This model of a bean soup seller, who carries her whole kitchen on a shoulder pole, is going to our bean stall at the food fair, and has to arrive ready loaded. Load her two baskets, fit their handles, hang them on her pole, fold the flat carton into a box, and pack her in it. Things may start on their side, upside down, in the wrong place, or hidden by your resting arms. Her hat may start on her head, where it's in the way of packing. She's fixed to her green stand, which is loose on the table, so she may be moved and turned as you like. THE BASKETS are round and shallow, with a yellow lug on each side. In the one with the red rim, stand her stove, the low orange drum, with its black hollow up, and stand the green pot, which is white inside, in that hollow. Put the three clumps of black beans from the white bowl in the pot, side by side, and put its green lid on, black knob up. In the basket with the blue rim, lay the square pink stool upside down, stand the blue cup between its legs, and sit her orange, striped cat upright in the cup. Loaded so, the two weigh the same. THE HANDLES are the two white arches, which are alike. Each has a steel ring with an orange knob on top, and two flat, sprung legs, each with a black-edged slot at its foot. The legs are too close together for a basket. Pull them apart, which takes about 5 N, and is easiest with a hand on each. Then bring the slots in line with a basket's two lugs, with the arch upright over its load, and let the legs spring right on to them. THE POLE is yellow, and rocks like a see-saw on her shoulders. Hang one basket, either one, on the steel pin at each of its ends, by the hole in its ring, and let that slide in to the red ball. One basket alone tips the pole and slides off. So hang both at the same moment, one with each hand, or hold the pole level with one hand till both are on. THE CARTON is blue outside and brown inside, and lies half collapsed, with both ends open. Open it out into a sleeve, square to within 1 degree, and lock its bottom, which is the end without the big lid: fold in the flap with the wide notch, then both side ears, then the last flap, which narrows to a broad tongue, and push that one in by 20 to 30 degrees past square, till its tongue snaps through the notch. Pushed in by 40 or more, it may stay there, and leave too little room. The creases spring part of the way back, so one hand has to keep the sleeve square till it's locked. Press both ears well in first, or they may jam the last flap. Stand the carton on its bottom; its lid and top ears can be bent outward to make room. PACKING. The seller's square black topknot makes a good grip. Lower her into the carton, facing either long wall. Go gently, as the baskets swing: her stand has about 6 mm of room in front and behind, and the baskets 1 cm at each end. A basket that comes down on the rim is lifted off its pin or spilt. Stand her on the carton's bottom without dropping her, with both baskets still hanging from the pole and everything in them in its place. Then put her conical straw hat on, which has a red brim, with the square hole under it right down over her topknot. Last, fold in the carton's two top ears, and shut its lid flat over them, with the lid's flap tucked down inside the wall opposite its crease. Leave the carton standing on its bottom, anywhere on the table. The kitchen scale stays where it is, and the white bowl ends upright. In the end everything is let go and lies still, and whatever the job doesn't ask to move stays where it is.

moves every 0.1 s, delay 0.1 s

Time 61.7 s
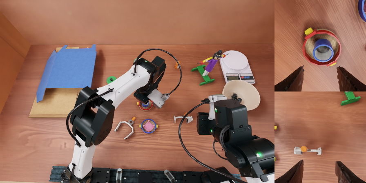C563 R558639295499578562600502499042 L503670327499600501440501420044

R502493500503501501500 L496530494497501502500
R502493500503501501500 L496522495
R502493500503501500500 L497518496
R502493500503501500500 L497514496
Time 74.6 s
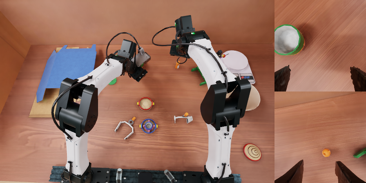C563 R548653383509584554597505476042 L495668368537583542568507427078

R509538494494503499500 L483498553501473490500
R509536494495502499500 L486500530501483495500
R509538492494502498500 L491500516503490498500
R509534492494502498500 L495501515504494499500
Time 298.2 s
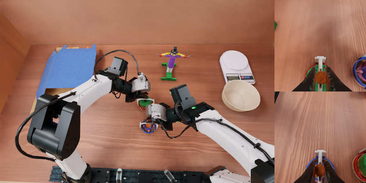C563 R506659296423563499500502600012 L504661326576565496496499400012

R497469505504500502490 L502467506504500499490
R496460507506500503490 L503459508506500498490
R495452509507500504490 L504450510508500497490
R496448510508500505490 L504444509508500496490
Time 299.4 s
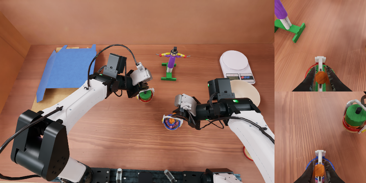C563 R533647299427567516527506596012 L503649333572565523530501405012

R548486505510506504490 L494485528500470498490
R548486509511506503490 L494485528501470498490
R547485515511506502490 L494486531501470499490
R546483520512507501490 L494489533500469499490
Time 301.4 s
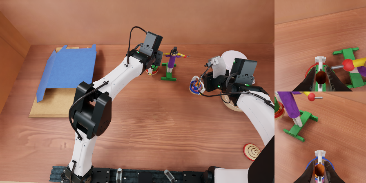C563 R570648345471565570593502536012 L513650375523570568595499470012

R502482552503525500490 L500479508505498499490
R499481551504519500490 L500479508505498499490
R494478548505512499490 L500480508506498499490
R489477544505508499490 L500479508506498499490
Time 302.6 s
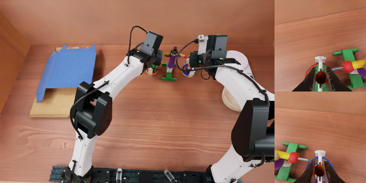C563 R564647371492567574600503508013 L513650376522570568596499470012

R499483509505501499490 L500480507505498499490
R498483509505501499490 L500480507505498499490
R498483509505500499490 L500480507506498499490
R498483508505500499490 L500480507506498499490
R498483508505500499490 L500480507505498499490
R498483508505500499490 L499481507505498499490
R498483508505500499490 L500480507505498499490
R498483508505500499490 L500480507505498499490
R498484508504500499490 L500480507505498499490
R499486506503500499490 L500480507505498499490
R500492503 L500480507505498499490
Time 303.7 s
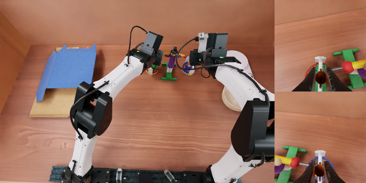C563 R563644373493565576600502508013 L514650376522569569596499470012

R500497501 L499483506505498499490
L499488504503499500490
L499492502
L500492502
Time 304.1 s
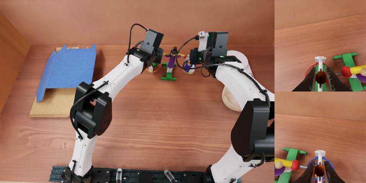C563 R564643373493564576600502507013 L514647377522567571596499472012

L500494501
L499495501
L499495501
L500495501
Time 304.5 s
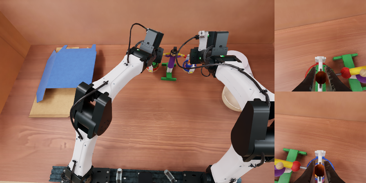C563 R563642373493564576600502507013 L514646377522567571596499472012

L499495501
L499495501
R499500500 L500494501
R498499501 L501494501
R497498501 L502493501502499500490
R497498501 L503493500
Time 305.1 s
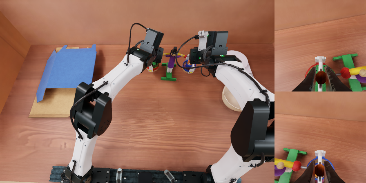C563 R563642373493564576600502507013 L514646377522567571596499472012

L502495500
L501495501
L500495502
L499495502
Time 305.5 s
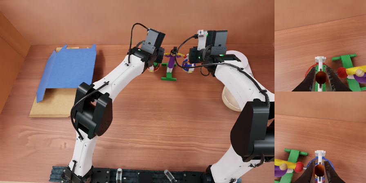C563 R562641374493564576600501508013 L515646377522567572596499472012

L499497501
L499498501
L499498501
L499498501
L499498501
L499498501
L499498501
L500498501
L500498501
L500498501
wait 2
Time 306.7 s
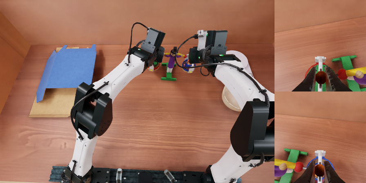C563 R562642374493564576600501508013 L515645377521566572596499472012

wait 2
L499499500
L499498500
L499498500
hold
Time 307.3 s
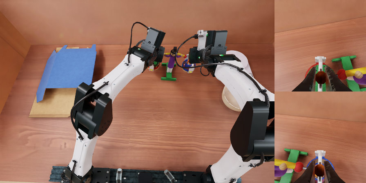C563 R562642374493564576600502508013 L515644377521566572596499472012

hold
hold
R496500501 L504500500
R492500501 L508500500
R490500501 L510501500
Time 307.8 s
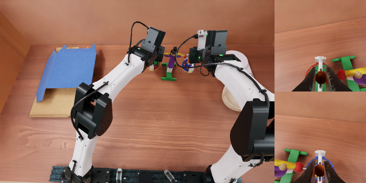C563 R562642374493564576600502507013 L515644378521566572596499473012

R489501500 L512504498
R493501500 L509505498
R494501501501500501490 L507505499
R494501501 L507504499
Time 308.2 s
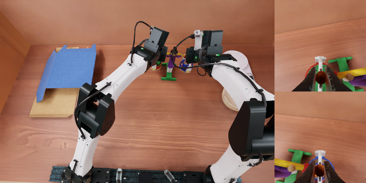C563 R559642374493564576600502508013 L518643377522566572596499472012

R493502501 L508504499
R492503500 L509505498
R494503500 L507505499
R497503500 L504504499
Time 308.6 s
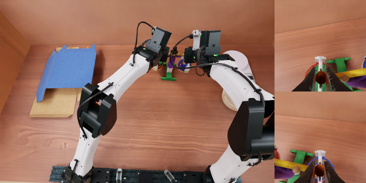C563 R557642374492564576600503508013 L519644377521565573596499472012

R499503500 L501503500
R500503500 L501503500
R499503499 L501503499
R499503499 L501503499
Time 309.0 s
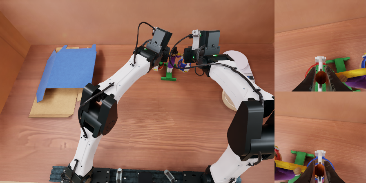C563 R557642375492563577600503508013 L520644377521565572596499472012

R499503499 L501503499
R499503499 L501503499
R499503499 L501503499
R499503499 L501503499
R499504498 L501504499
R500504498 L501503499
R500504498 L501503499
R500504498 L501503499
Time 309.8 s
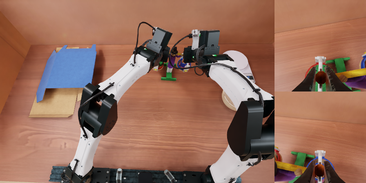C563 R557641375492563577600502508013 L520644377521565573596499473012

R500505498 L501503499
R500505498 L501503499
R500504498 L501503499
R501504498 L501503499
R501504498 L501503499
R501504498 L501503499
R500504498 L501503500
R501504498 L500503500
R501504498
R500504498
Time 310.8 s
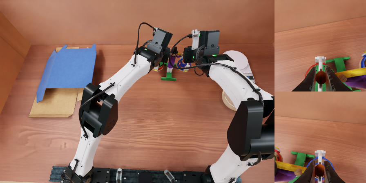C563 R557642375492563577600502508013 L520645377521566572596499472012

R500504498
R500504498
R501507497 L500503499
R501510497 L499506499
R501510496 L499506498
R501511496 L498511497
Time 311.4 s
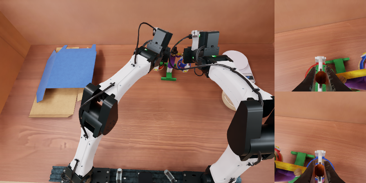C563 R557642375492563577600502508013 L521645377522565573596499472012

R501511496 L498513496
R501511496 L498512496
R501510496 L496510496
R501510495497500499490 L496509495
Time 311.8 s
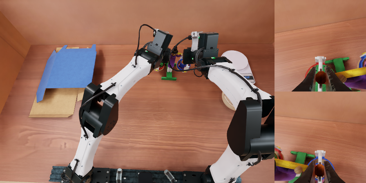C563 R556643375492562578600502508013 L521646377522564573596499472012

R501510495497500500490 L496509495
R501510495497500500490 L496509495
R501510495497500500490 L496509495
R501510495497500500490 L496508495
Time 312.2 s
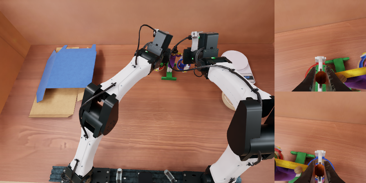C563 R556643375492562578600502508013 L521646378522564574596499473012

R501510495497500500490 L496509495
R501510495497500500490 L496508495497499501490
R501509495497500499490 L496508495497499501490
R501508495497500499490 L496509495497500501490
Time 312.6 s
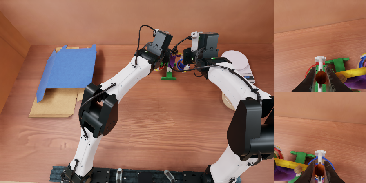C563 R557644375492561578600502508013 L521646377521564574596499473012

R501508496497500500490 L496509495497500501490
R501508496497500500490 L496509495497500501490
R500508496497500499490 L496509495497500501490
R501508496497500499490 L497509495497501501490
R501508496497500500490 L496509495497501501490
R501508496497500500490 L497509495497501501490
R501508496497500500490 L497509495497501502490
R501508496497500499490 L496509495497501502490
R501508496497500499490 L497509495497501501490
R501508496 L497509495497501501490
R501508496497500500490 L496509495497501502490
R501508496 L497509495497501502490
R500508496 L497509495497501502490
R501507496 L497509495497501502490
R501508496497500499490 L497509495497501501490
R500502497 L495504498497500501490
R500497498 L494499500497500501490
R500496499 L494498500497500501490
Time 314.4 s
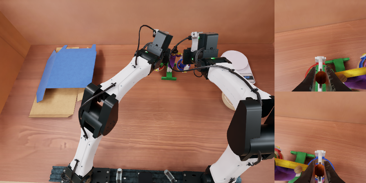C563 R556644375492562578600502508013 L521646377521564574596499474012

R500495501 L496499502
R500492504501500500514 L496502501498500501514
R501492504501500500512 L496503501498500501512
R501491504502500500509 L497503502499500500509
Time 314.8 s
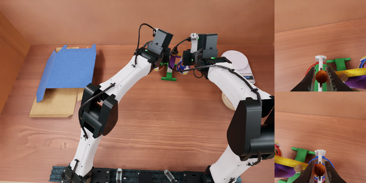C563 R556646373492565575600502508019 L521645377520566573596499474019

R500488507503500500500 L498500504
R500488507503500500500 L497500504
R500488507503500500500 L497500504
R500487507504500500500 L497500504
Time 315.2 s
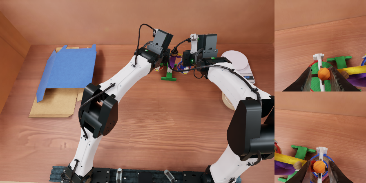C563 R556646373492566575600502508024 L520646376520566572596500474024

R500487507504500500500 L498500504
R500483506504500500500 L499499500
R501478506505500500500 L502497496499502500500
R501471501505500500500 L500491492
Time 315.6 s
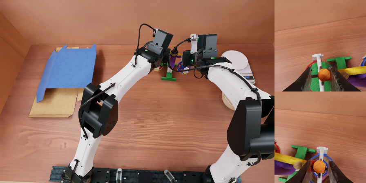C563 R556646373492566574600503508024 L520645376520566573596499474024

R501464498506500500500 L497484489
R504451491506501500500 L496470483
R506439487508501501500 L496458478
R505439467508501501500 L475464471504499504500
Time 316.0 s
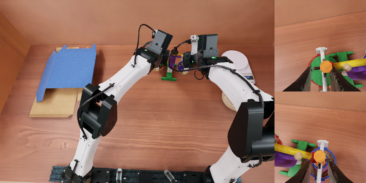C563 R557646369493570571600503508024 L519645373518569570596501474024

R504448447507502501500 L453478466505496511500
R505463434504503500500 L437495464504494518500
R505473435502503500500 L431504467504493522500
R504477436501503500500 L428507468504493524500
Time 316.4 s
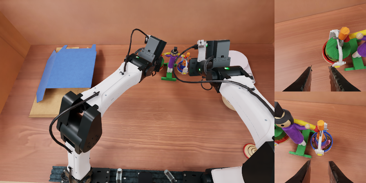C563 R557637350494570571600503506024 L506643362510570571596512476024

R505479435501503500500 L424506468504492525500
R505478435502503500500 L423503469505492525500
R505478435502504500500 L424503468505492525500
R505480438502504500500 L424504467504492527500
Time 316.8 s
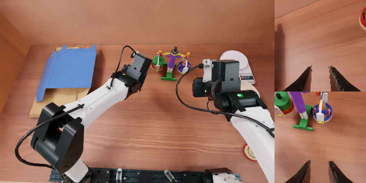C563 R558636326495575566600503504024 L485650350489568573592535482024

R505482441502504500500 L424506466503491528500
R505485442502504500500 L424507466503491529508
R505489442503504500500 L424507465503491530508
R505496464505504500500 L424508464502492529506
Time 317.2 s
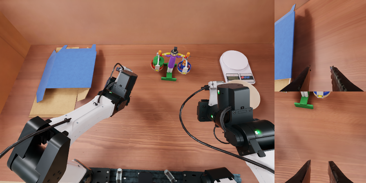C563 R558635302497579562600502502024 L463655340467559574581557490029

R504503485506504500500 L424509462501492528500
R503505498504503500500 L431512465499493524500
R502502501504502500500 L440515467497494521500
R501494503505501501500 L462512478496497515500
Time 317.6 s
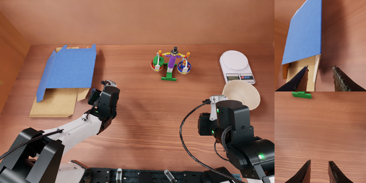C563 R558639295499579562600502499024 L441661330449545574567574501033

R501490503505501501500 L479508487495499510500
R500488504506500501500 L490508495497499506500
R500487504506500501500 L492513497498499504500
R500488504505500501500 L492517495497498503500
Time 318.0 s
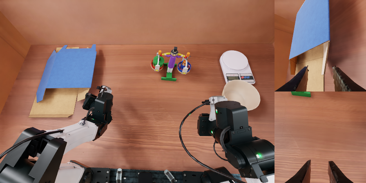C563 R559640294499579561600502499024 L435663327446541573560580500033

R500488504505500501500 L492515495497498503500
R500488504505500500500 L492508496498498502500
R500488504505500500500 L492504496498498502500
R500488504505500501500 L493502496
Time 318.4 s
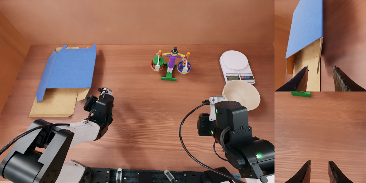C563 R559640294499579561600502499024 L434667327445541573559581499033

R500488504505500501500 L493502497
R500488504505500500500 L493502497
R500488504505500500500 L493502497
R500488504505500501500 L493502497
R500488504505500501500 L494502497
R500488504505500500500 L495502497
R500488504505500500500 L497501498
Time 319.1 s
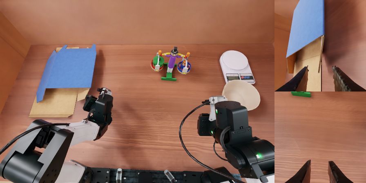C563 R559640294499579561600502499024 L434667326444541572559581499033

R500488504505500501500 L497501498
R500488504505500501500 L497501498
R500488504505500501500 L497501498
R500488504505500500500 L497501498
R500488504505500500500 L498501498
R500488504505500500500 L498501498
R500488504505500500500 L498501498
R501488503505500500500 L498501498
R500488503505500500500 L498501498
R500488503505500500500 L498501498
R500489504505500500500 L498501499
R500489504505500500500
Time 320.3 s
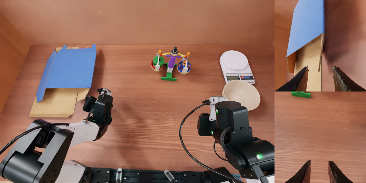C563 R559640295499578562600502499024 L433668326444541572558581499033

R500489503504500500500
R501490503504500500500
R500490503504500500500
R500490503504500500500 L492504507500499501500
R501490503504500500500 L484508515500498502500
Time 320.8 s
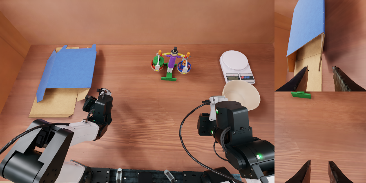C563 R558639295499578562600502499024 L432668326443541571558581500033

R501490503504500500500 L481513521
R501489503504500500500 L484512526
R500490503504500500500 L488508532500503500500
R500490503504500500500 L489507534501504499500
